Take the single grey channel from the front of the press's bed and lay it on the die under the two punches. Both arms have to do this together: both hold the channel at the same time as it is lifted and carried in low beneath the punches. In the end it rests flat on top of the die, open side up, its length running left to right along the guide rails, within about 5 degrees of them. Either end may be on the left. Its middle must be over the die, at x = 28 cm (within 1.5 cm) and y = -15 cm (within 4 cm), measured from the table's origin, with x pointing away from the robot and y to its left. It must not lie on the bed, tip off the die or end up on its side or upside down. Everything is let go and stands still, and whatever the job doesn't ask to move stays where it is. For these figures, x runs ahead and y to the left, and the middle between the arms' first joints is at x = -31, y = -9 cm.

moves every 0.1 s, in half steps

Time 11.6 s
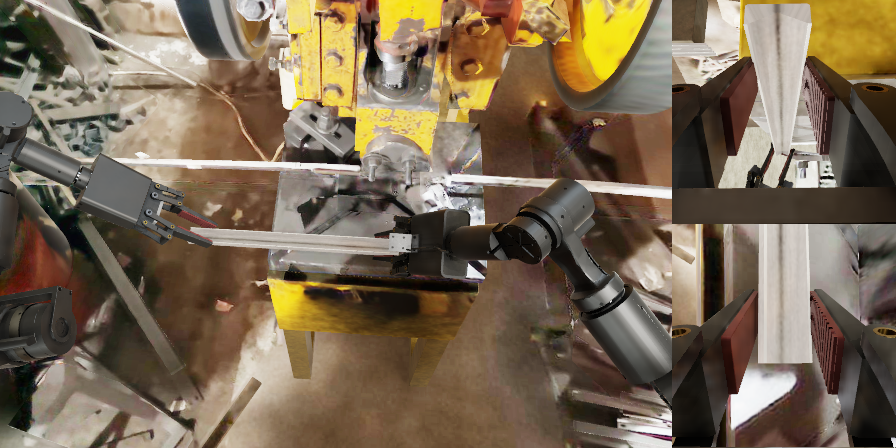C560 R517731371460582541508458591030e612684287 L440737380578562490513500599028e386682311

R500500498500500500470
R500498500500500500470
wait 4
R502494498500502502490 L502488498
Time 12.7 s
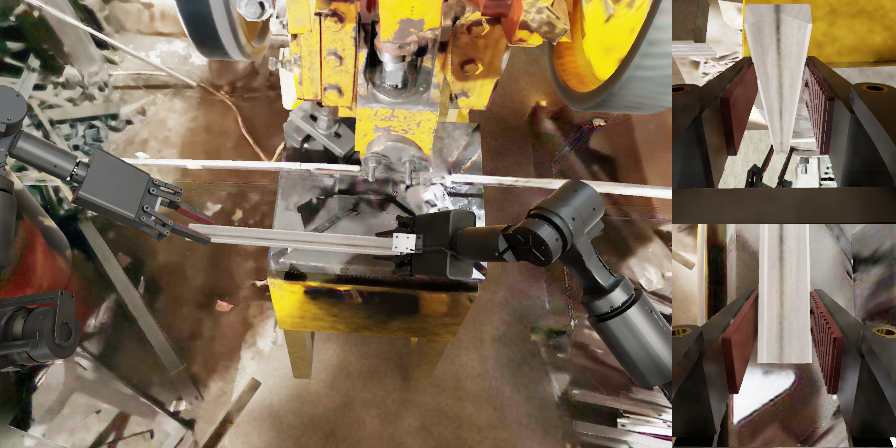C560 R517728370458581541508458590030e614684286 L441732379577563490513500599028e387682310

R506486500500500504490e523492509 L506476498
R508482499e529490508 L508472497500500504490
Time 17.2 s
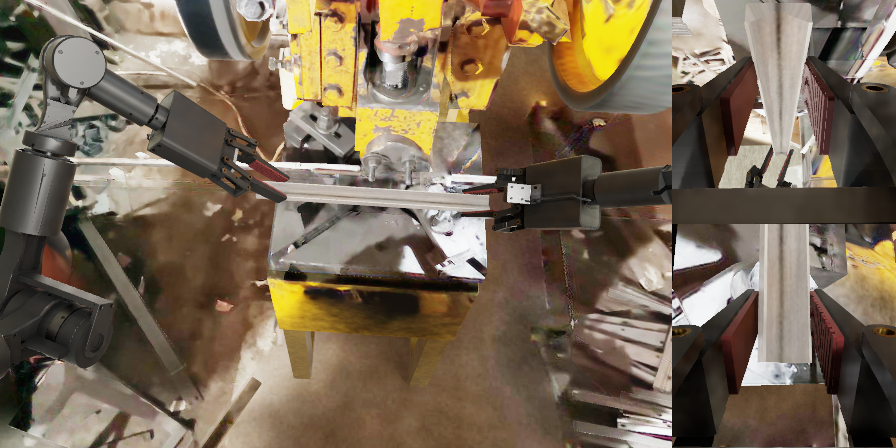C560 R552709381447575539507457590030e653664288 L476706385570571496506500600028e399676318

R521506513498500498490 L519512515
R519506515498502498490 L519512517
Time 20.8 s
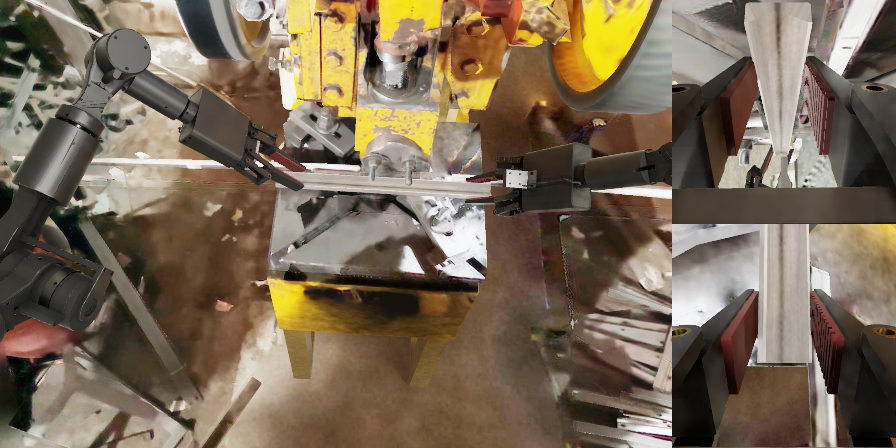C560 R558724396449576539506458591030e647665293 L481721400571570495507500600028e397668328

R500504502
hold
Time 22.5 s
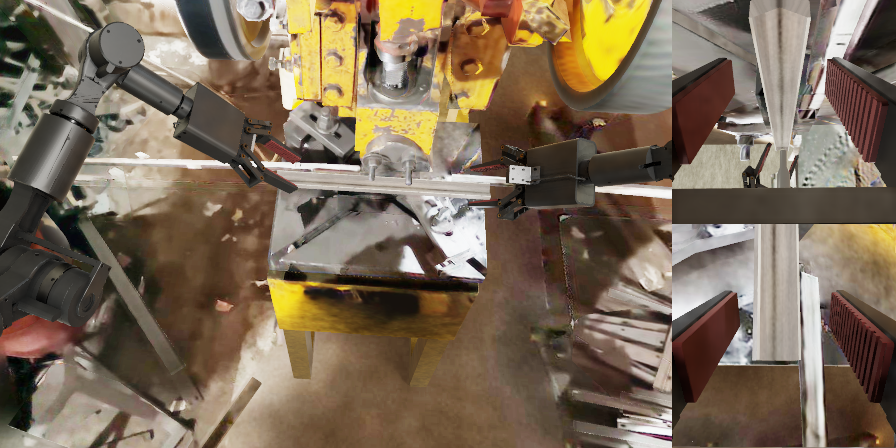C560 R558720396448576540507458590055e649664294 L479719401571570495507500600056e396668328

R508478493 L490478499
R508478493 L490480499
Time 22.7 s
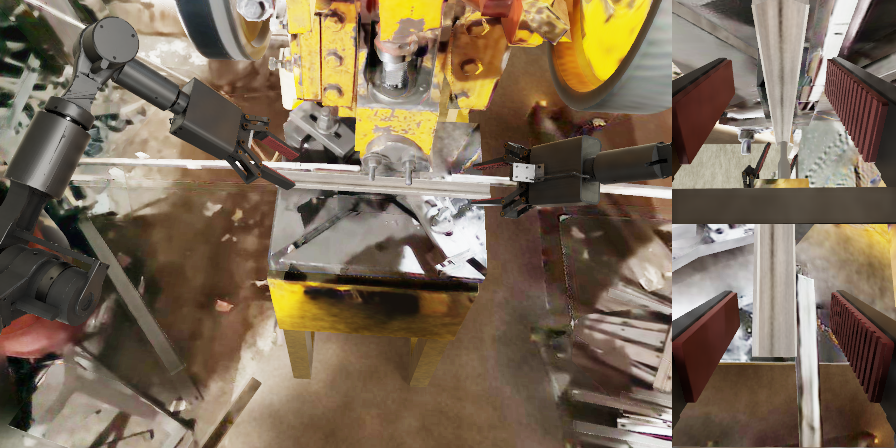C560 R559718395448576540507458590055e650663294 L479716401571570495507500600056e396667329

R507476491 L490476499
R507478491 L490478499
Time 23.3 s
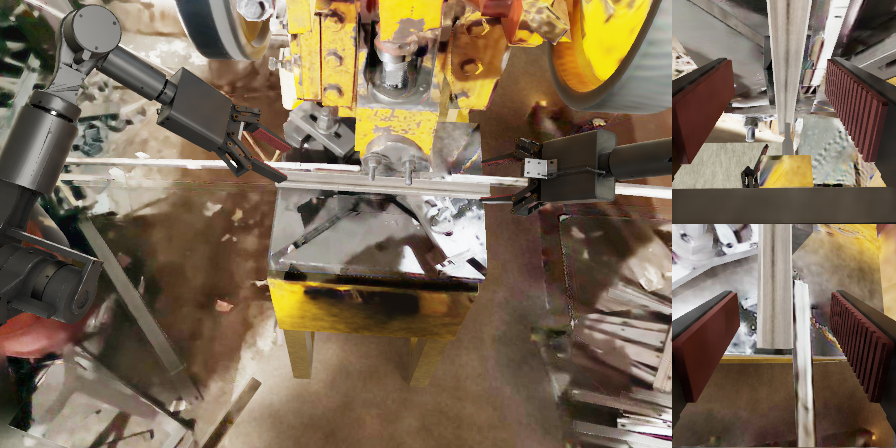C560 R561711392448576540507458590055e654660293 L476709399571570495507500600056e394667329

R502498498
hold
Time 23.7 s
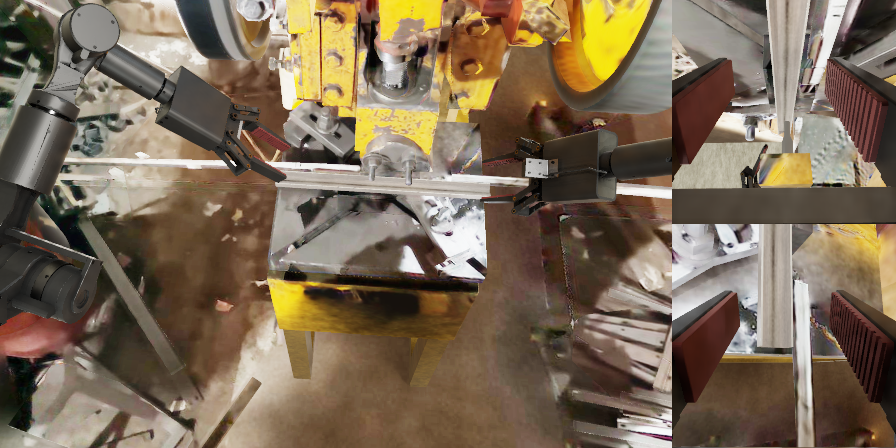C560 R561711392448576540507458590055e654660293 L475708400571570495507500600056e394667329

hold
hold
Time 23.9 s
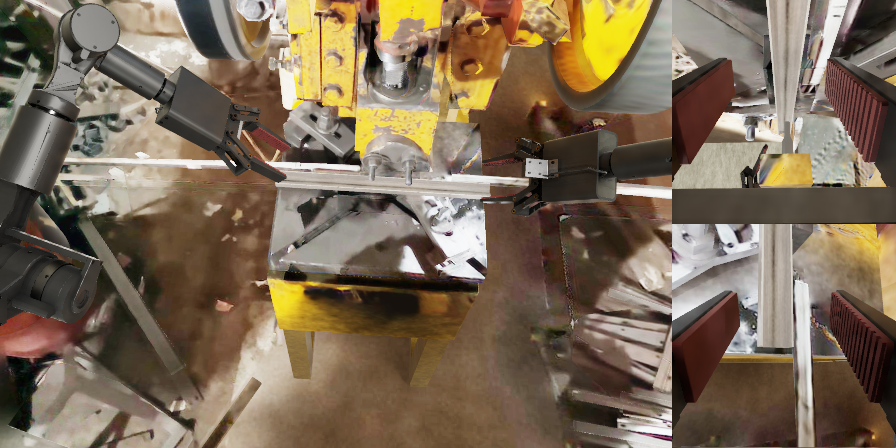C560 R561711392448576540507458590055e654660293 L475708400571570495507500600056e394667329

hold
hold
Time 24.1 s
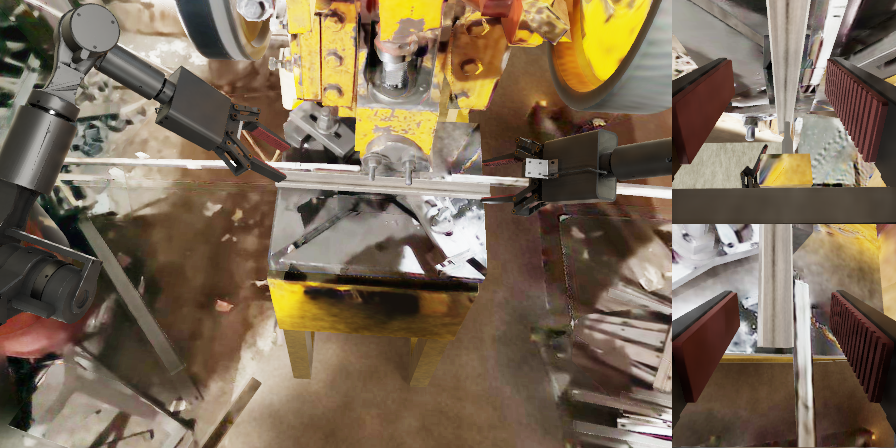C560 R561711392448576540507458590055e654660293 L475709400571570495507500600056e394667329

hold
hold
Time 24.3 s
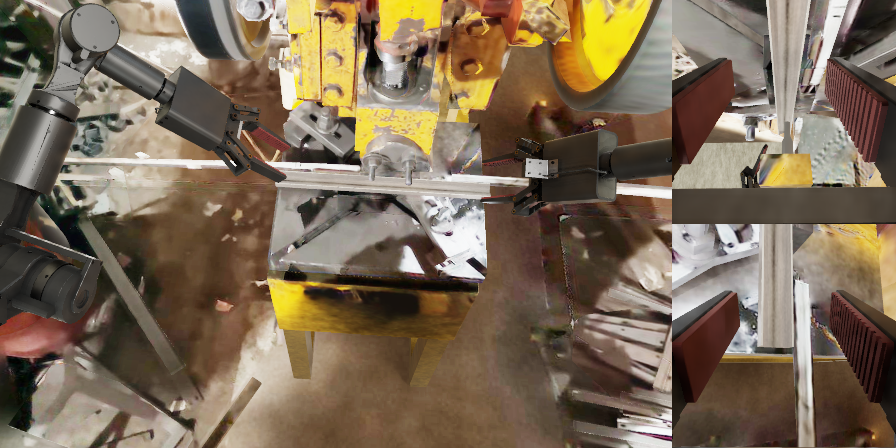C560 R561711392448576540507458590055e654660293 L475709400571570495507500600056e394667329

hold
hold
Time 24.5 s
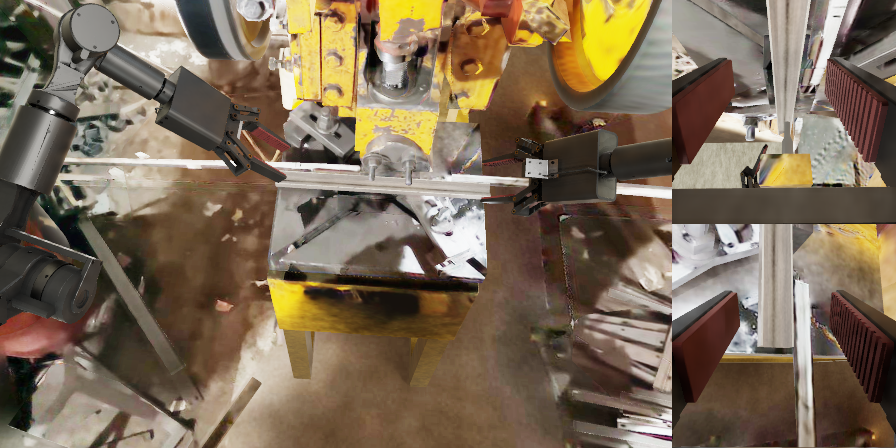C560 R561711392448576540507458590055e654660293 L475709400571570495507500600056e394667329

done
